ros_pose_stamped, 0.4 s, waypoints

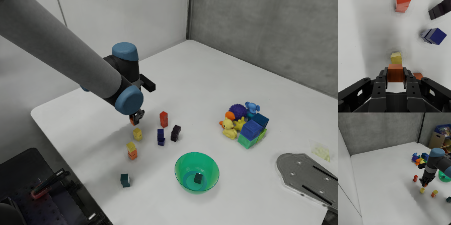R 512 100 123, -1 0 -100, -11 -99 0, 24. Camera 183 -406 707, 53 50 -68, 70 -72 1
pose: {position: {x: 0.5122, y: 0.0998, z: 0.1231}, orientation: {x: 0.998, y: -0.055, z: -0.005, w: 0.000}}
gripper: {position: 0.0238}

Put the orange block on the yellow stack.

pose: {position: {x: 0.5167, y: 0.0957, z: 0.1204}, orientation: {x: 0.999, y: -0.048, z: -0.005, w: -0.001}}
gripper: {position: 0.0002}
